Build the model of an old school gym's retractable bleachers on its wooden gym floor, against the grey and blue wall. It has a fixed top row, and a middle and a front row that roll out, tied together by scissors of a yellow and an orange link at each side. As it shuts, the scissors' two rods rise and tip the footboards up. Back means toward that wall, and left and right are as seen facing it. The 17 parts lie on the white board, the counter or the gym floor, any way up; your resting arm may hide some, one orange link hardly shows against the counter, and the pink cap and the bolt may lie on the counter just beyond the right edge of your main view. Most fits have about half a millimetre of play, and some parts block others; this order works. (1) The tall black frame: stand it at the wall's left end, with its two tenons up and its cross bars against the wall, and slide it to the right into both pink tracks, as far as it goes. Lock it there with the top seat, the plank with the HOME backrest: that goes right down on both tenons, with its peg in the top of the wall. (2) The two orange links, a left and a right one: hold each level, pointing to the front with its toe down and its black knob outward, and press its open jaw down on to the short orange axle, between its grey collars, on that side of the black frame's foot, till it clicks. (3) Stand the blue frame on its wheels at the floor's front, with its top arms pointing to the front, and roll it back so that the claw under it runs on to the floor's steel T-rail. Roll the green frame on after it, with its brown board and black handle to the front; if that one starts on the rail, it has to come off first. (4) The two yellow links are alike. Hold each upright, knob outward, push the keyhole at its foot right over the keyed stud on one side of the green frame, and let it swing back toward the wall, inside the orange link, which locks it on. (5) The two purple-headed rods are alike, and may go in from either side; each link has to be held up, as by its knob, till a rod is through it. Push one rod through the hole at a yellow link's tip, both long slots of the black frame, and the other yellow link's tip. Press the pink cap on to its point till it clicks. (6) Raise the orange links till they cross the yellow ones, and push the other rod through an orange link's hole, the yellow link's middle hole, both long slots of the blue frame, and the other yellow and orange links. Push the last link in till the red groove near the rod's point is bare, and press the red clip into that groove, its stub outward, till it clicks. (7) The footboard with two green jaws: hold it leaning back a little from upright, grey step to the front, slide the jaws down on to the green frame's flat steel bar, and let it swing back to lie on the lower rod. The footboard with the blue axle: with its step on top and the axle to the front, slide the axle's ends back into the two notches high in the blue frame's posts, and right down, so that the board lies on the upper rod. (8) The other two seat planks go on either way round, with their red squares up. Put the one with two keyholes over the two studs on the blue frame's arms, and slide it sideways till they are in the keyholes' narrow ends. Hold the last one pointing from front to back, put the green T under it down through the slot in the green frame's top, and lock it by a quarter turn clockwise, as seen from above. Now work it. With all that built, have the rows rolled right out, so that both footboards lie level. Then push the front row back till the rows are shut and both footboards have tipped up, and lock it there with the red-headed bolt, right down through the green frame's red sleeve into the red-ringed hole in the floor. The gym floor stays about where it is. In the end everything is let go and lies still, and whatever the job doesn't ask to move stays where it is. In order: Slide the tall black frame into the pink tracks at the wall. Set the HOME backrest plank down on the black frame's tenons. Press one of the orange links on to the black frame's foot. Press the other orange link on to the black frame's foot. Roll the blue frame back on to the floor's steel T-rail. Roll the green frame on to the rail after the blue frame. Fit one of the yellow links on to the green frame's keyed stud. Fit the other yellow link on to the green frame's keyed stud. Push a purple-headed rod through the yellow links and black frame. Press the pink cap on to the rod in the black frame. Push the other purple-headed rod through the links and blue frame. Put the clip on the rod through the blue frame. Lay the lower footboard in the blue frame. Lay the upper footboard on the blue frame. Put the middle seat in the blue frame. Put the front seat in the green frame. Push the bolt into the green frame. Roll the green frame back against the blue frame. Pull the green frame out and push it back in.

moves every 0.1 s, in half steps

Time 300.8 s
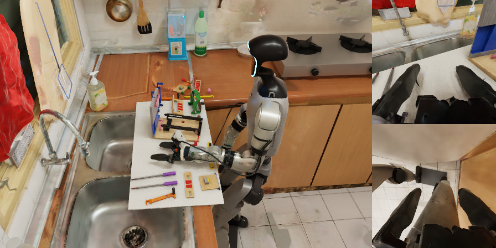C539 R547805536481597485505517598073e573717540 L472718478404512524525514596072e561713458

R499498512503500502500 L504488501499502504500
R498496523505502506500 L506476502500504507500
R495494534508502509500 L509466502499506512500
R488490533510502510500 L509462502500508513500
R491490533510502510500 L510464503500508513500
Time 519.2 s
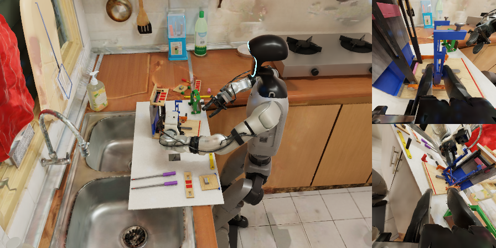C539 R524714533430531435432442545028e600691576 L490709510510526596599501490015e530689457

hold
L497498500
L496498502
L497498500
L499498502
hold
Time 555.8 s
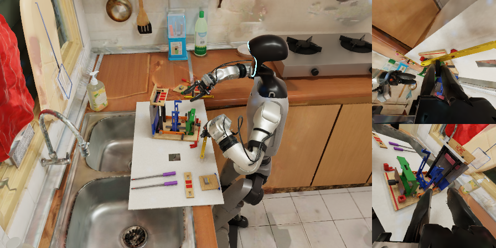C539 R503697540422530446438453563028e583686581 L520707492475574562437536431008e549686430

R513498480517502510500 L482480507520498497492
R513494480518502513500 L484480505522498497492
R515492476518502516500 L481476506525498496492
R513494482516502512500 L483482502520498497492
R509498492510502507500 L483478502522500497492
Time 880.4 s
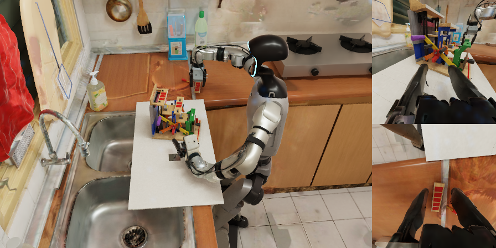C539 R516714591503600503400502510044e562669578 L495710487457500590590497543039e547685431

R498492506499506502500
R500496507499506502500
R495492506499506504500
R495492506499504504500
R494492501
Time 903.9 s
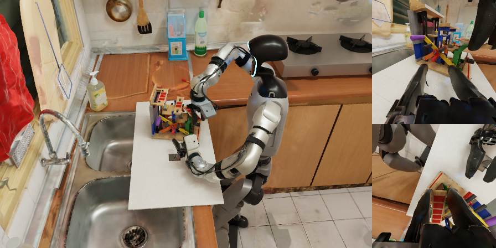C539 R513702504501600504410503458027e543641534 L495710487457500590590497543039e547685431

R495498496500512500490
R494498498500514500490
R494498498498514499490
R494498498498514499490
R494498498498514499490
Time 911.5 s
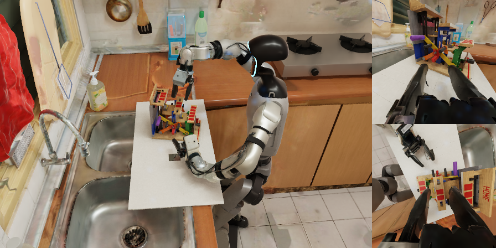C539 R494677512482595474407492535035e546638536 L495710487457500590590497543039e547685431

R470458517464516518500
R477470518470516513500
R484482511476512509500
R487486508480510507500
R490488507481508506500
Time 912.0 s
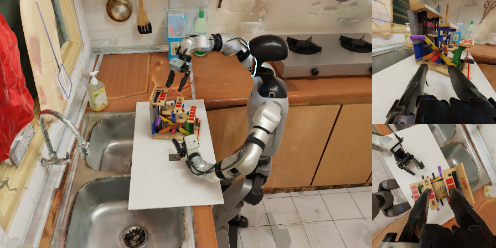C539 R489671518468586460413490548035e547638545 L495710487457500590590497543039e547685431

R490490507484508505500
R489492512481510506500
R486492515481512506500
R489492512482510504500
R489494512484510505500
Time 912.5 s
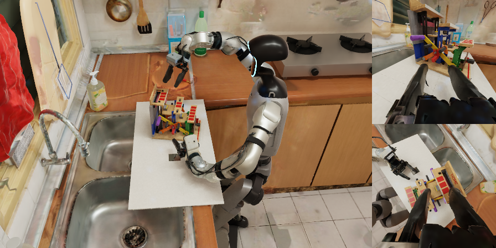C539 R486669523460580455419492558035e548639550 L495710487457500590590497543039e547685431

R488496513484512505500
R488498516482512504500
R489498512483512502500
R494498505488506503500
R494500505489506502500
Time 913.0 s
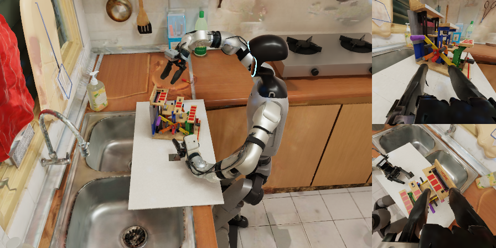C539 R483669529452574453426495567035e549641555 L495710487457500590590497543039e547685431

R494502511489508502500
R492502514486510502500
R491502516485510504500
R493504510488508503500
R493504510488508503500
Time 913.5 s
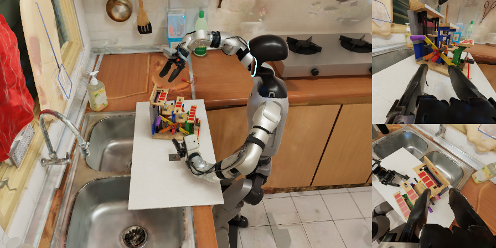C539 R481671536446570453434499575035e550644559 L495710487457500590590497543039e547685431

R494504511488508503500
R493506512488510503500
R494506511489508502500
R493506510489508502500
R494502508490506503500
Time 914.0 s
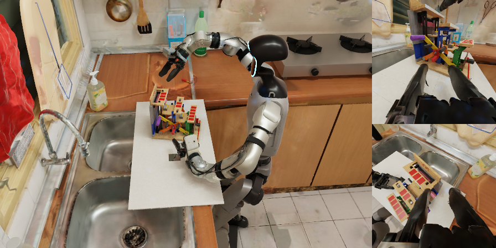C539 R479674542441567455441503581035e551646562 L495710487457500590590497543039e547685431

R494502511489508504500
R494504511490508503500
R496506509490508503500
R496506509490508503500
R496506512490510503500
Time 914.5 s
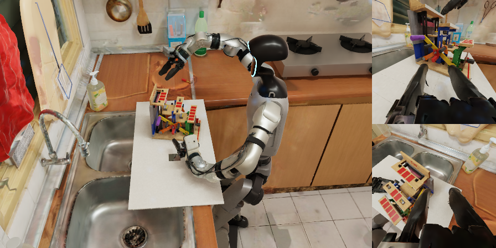C539 R478677548436565459450506587035e552648565 L495710487457500590590497543039e547685431

R496508509490508503500
R497502500492504504500
R497502500493504502500
R498504503493504502500
R497508510492508501500e502522514
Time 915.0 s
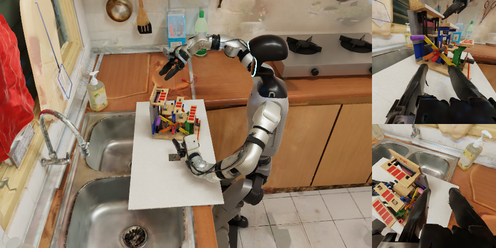C539 R478680553433564462457509590035e553650568 L495710487457500590590497543039e547685431

R498508513490508503500e504522515
R498504513493508502500
R498500513494508505500
R498504509495506504500
R498504509495506504500
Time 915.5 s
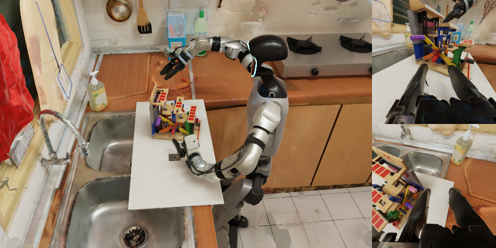C539 R478684560429563467466510593035e554654570 L495710487457500590590497543039e547685431

R498504506495506504500
R500508510493508502500
R500508510492508504500
R500506510492508504500
R498506509494508505500
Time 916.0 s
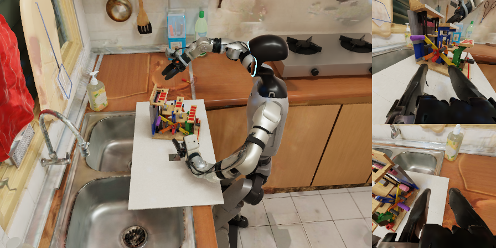C539 R479688566427563473475512596035e556656573 L495710487457500590590497543039e547685431

R498506509495508504500
R497500500495504504500
R499500502495504504500e502518507
R501504506495506504500e506522509
R502504514495508504500
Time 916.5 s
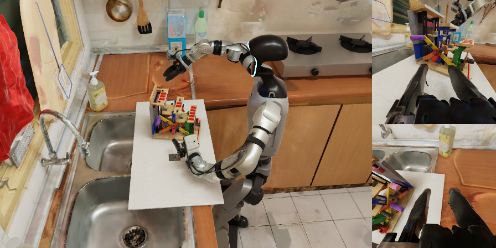C539 R479692571425563478483513598035e557660574 L495710487457500590590497543039e547685431

R499496512496506505500
R500504513496508505500
R501506516496508505500
R502504514496508505500
R499500502495504504500
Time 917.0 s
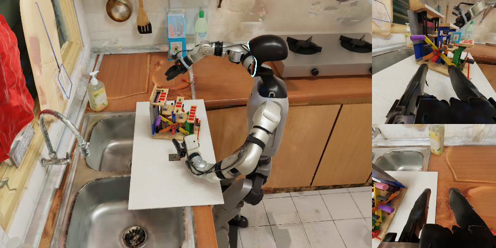C539 R481695577424563485491513599035e559662576 L495710487457500590590497543039e547685431

R501500506496506505500
R501502508496508505500
R504504511496508505500
R503504510495508504500
R504506511495508504500e510520507
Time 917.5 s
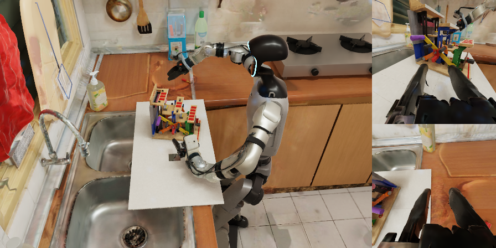C539 R483698582423563491498512599035e561663577 L495710487457500590590497543039e547685431

R503506510496508505500e510520507
R504502515498508506500
R498490509500506507500
R500496510498506506500
R504502511499506504500
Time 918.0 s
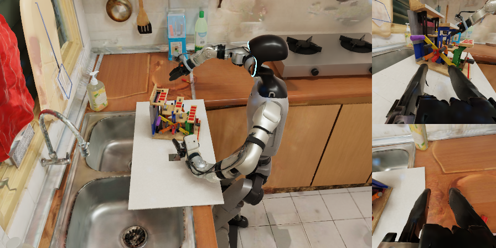C539 R485702588423563498507512599035e563666578 L495710487457500590590497543039e547685431

R508504513498508503500
R508504513496508505500
R506504512496508505500
R505504514498510506500
R503502512498510506500
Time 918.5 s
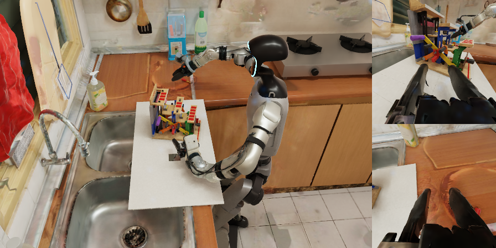C539 R488706593423564505514510598035e565667579 L495710487457500590590497543039e547685431

R503500510498508506500
R504498508498506506500e511518506
R507500510498508506500e514518505
R508498513501508506500
R503492512500508507500
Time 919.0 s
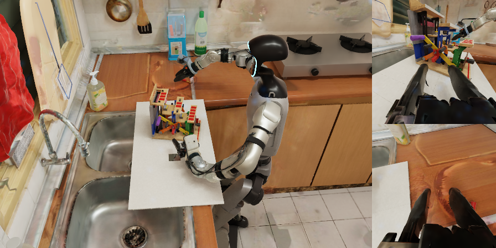C539 R491710598424564511522510597035e568670580 L495710487457500590590497543039e547685431

R507496518501510506500
R510500517501510506500
R510502517501510506500
R506500509498508506500
R506498509498508506500
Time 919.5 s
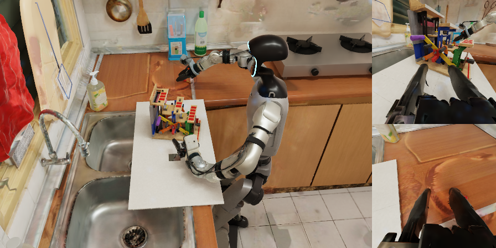C539 R495713603425564520531507595035e570671581 L495710487457500590590497543039e547685431

R510498513498508506500
R514500515501510506500
R512500514501510506500e518516503
R510500513501510506500e515516504
R508494516502510507500
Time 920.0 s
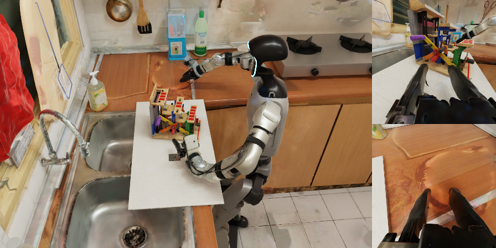C539 R499717608428564526538506592035e573674582 L495710487457500590590497543039e547685431

R505488514501508508500
R506492515502508507500
R507494510501508506500
R507494508501506506500
R508494509500506507500
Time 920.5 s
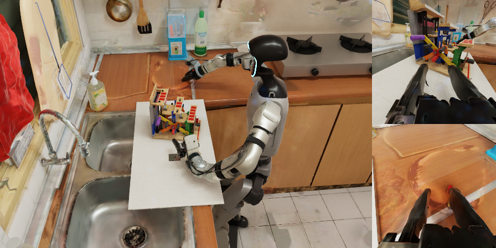C539 R503718612429563533544503590035e575674582 L495710487457500590590497543039e547685431

R507492508500506507500
R505492506500506507500
R502492504501506506500e512512501
R502492504501504506500e510512500
R502490504501504506500
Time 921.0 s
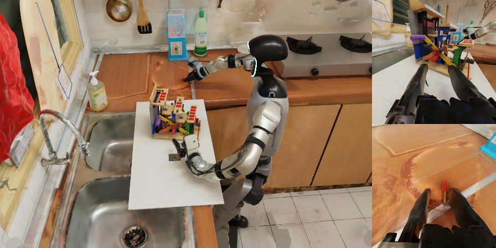C539 R505720614431562537549503587035e577676582 L495710487457500590590497543039e547685431

R499484502501502506500
R502488501
R500488503501502506500
R500490503501504506500
R499490502501504506500
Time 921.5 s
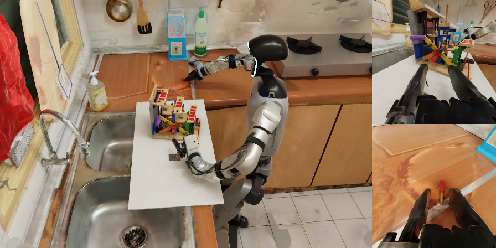C539 R506720615431561539551501586035e578676582 L495710487457500590590497543039e547685431

R498490499
R498490499
R498490499
R500490500e507510500
R500490500499502504500e508512499
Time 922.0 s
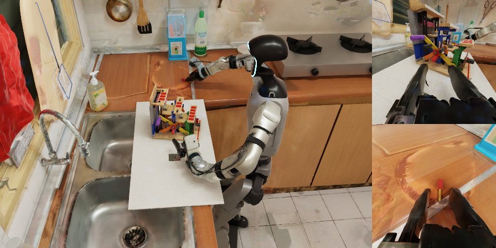C539 R508721616432561540552501585035e578677582 L495710487457500590590497543039e547685431

R497488500
R494484501501502506500
R498490499
R500492500
R498492499499502504500
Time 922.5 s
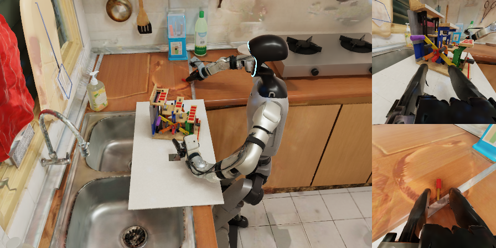C539 R508721617432561541553501585035e579678582 L495710487457500590590497543039e547685431

R498490499
R497490498
R495490496
R495488496
R495488496
R495488496
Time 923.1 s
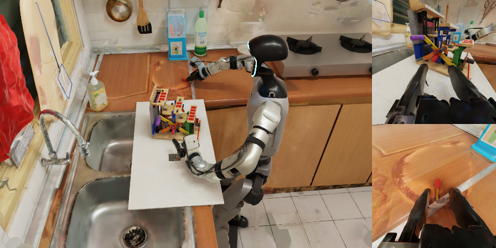C539 R509721617432560542554501584035e579678582 L495710487457500590590497543039e547685431

R495490496
R497494498
hold
hold
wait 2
R495504506
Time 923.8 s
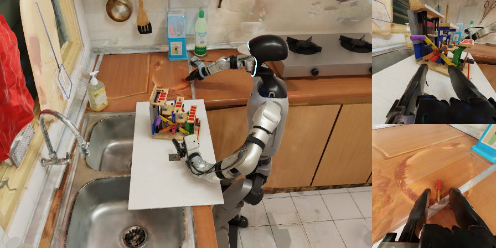C539 R508720617431560542553502585035e579678582 L495710487457500590590497543039e547685431

R490510510502502501500
R486514515
R490516513
R490514513501502498500
R493516510
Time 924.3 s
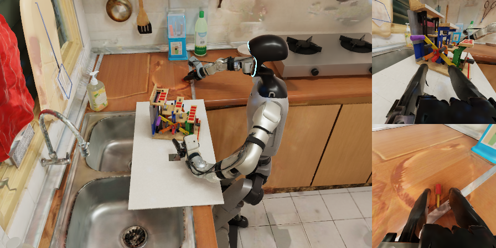C539 R505721619431558543555503583035e576680581 L495710487457500590590497543039e547685431

R491514508
R492514507
R494514505
R494514505
R495510504
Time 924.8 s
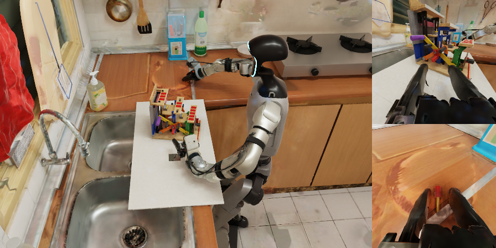C539 R503723621432558544556503583035e573682580 L495710487457500590590497543039e547685431

R493510502
R494510501
R494510501
R494510501
R493508500
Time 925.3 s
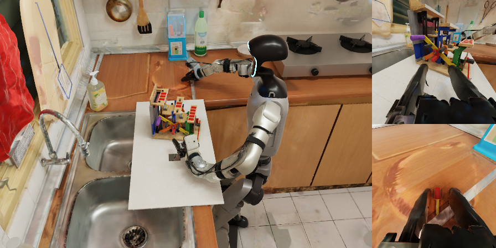C539 R502724622432558544556503583035e571683580 L495710487457500590590497543039e547685431

R494508498
R496508499
R494508498
R492508497
R493508500
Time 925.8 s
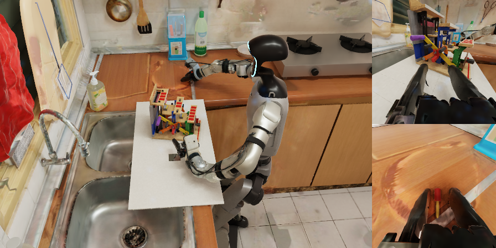C539 R502725622432559544556503583035e569683579 L495710487457500590590497543039e547685431

R493508500
R493506500
R494506498
R494508498
R494506498
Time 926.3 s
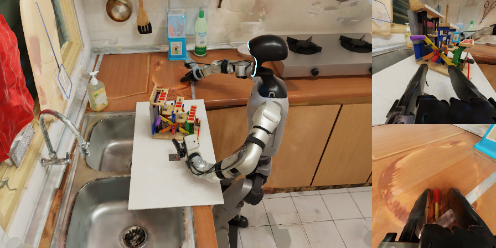C539 R501726623432559544556503583035e568684579 L495710487457500590590497543040e547685431

R495504496
R496504495
R495504494
R495504494
R496502495
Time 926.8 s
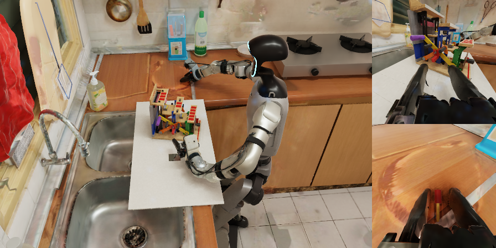C539 R501726623432559544556502583035e567684578 L495710487457500590590497543040e547685431

hold
hold
R500502497
R500504497
R498504496
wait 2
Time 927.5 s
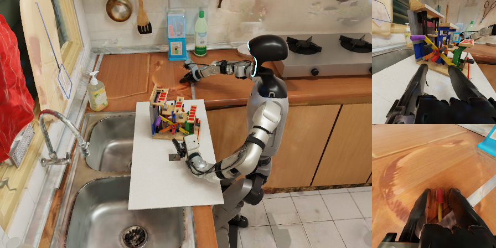C539 R500726622432559543555502584035e567684578 L495710487457500590590497543040e547685431

hold
hold
R502500501500502500465
R502502501500502500465
R500500500500502500479
R500500500500500500488
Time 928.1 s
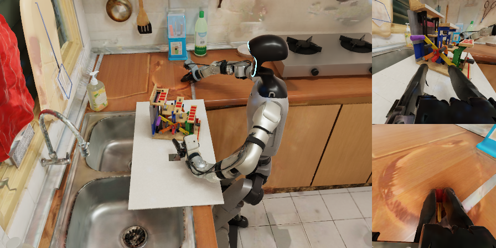C539 R500726622432559544555502583012e567684578 L495710487457500590590497543040e547685431

R501500498498500499488
R501500498498500499488
hold
hold
hold
hold
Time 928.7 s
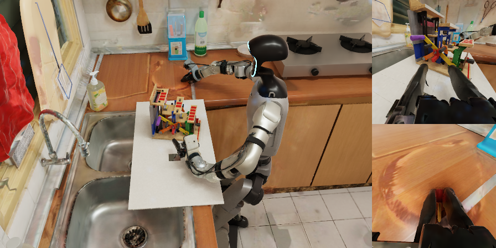C539 R500727622432559544555502583012e568684579 L495710487457500590590497543040e547685431

R508484483500486500490
R516470465502472501490
R516474452499466502490
R505474454498468506490
R501482458498472506490
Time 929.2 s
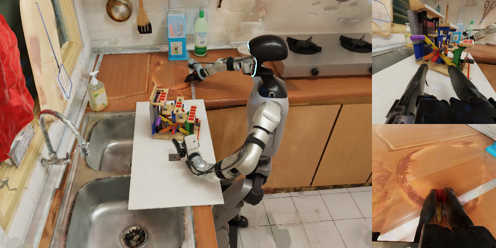C539 R505724616427561531540501592012e576680581 L495710487457500590590497543040e547685431

R503484472500478507490
R503486472500480507490
R506488472501478506490
R507488470499476504490
R504488475499480504490
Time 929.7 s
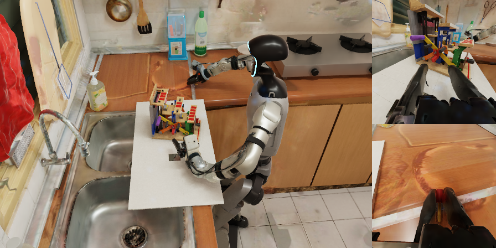C539 R507723610423560519525502597012e580677582 L495710487457500590590497543040e547685431

R507488478502480504490
R511490476502478504490
R510492473502474504490
R507492478502480504490
R508492479502480504490
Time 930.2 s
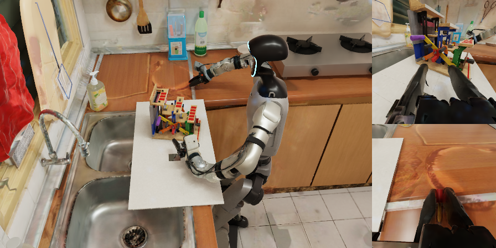C539 R509722604420560505508503600012e583675582 L495710487457500590590497543040e547685431

R512494477502478504490
R512496474502476504490
R508496479503480502490
R509496482503482502490
R510498483503482502490
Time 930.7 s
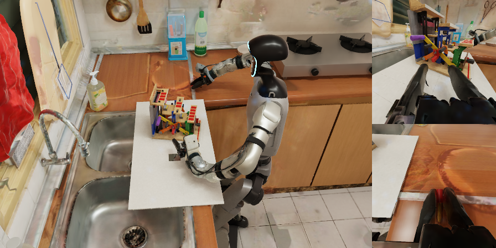C539 R512723599420559492493504600013e585674583 L495710487457500590590497543040e547685431

R510500483503484502490
R509498484503484502490
R508498486502486501490
R507498490502488501490
R506498495502492501490
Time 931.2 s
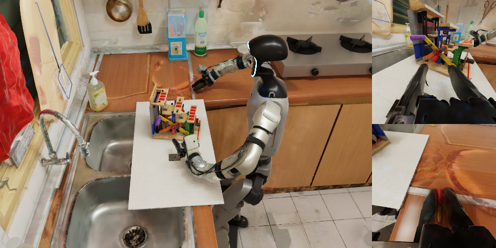C539 R513723595421559484483504599013e586673582 L495710487457500590590497543040e547685431

R505500496503492502490
R505502496503492502490
R504502495503492502490
R505504494502494501490
R505504496502494501490
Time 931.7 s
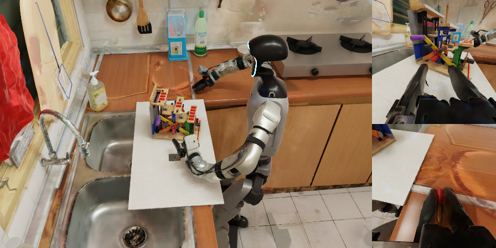C539 R514724593421559480478503597013e586673582 L495710487457500590590497543040e547685431

R506504495
R504504495502494501490
R505504496
R502500497502494501490
R502500497
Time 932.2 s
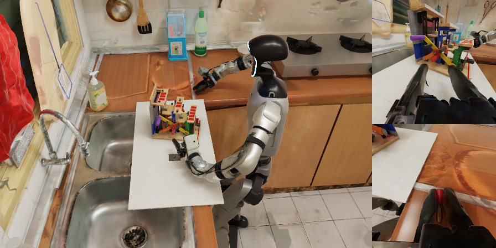C539 R515725592422559477474503597013e587673582 L495710487457500590590497543040e547685431

R503502500502496501490
R501502498500496503490
R504502498
R504502501502496501490
R504502501
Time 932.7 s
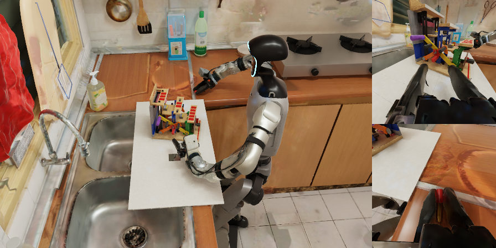C539 R515725590423558475471503596013e587674582 L495710487457500590590497543040e547685431

R503500500502496501490
R503502500
R503502500502496501490
R503502502
R502502504
